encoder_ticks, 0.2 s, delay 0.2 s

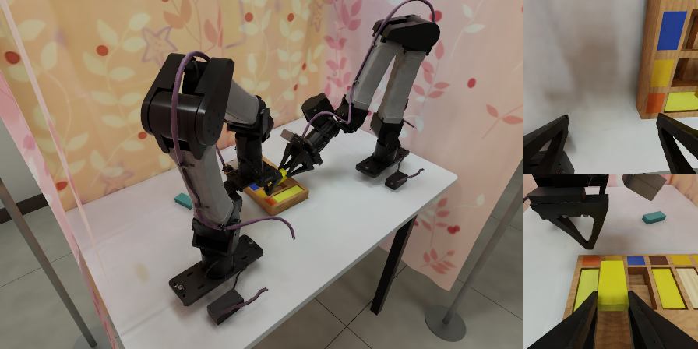R joints 54 85 13 40 -27 -16, 123 -8 76, 7 87 -48, 100 -8 -1, 28. L joints -60 76 39 -50 1 -56, 98 133 65, 0 -6 -100, -8 -100 6, 90. Camera -397 533 608, 61 -53 -59, -66 -75 0
2663,3017,2192,2499,1737,1872,28,1368,2916,2496,1477,2065,1416,90

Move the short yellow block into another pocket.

2661,3102,2176,2627,1734,1883,17,1367,2916,2495,1477,2067,1416,90
